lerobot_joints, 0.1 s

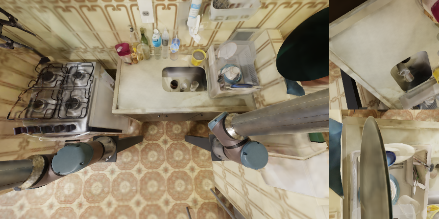R joints 34 -81 67 -69 -74 -56, 461 -696 631, 17 25 -95, -1 97 25, 6. L joints 112 -79 81 -66 -132 155, 457 522 568, -5 -74 -67, 86 -38 35, 49. Camera 101 -1 857, 24 -1 -97, -1 -100 1
{"right_j1.pos": 34.1, "right_j2.pos": -81.0, "right_j3.pos": 67.2, "right_j4.pos": -69.2, "right_j5.pos": -74.0, "right_j6.pos": -55.9, "right_grip.pos": 7, "left_j1.pos": 112.3, "left_j2.pos": -79.0, "left_j3.pos": 81.2, "left_j4.pos": -66.5, "left_j5.pos": -132.0, "left_j6.pos": 154.9, "left_grip.pos": 56}

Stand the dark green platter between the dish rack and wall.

{"right_j1.pos": 32.9, "right_j2.pos": -77.1, "right_j3.pos": 62.5, "right_j4.pos": -68.1, "right_j5.pos": -74.2, "right_j6.pos": -57.2, "right_grip.pos": 1, "left_j1.pos": 112.3, "left_j2.pos": -79.0, "left_j3.pos": 81.2, "left_j4.pos": -66.5, "left_j5.pos": -132.0, "left_j6.pos": 154.9, "left_grip.pos": 57}
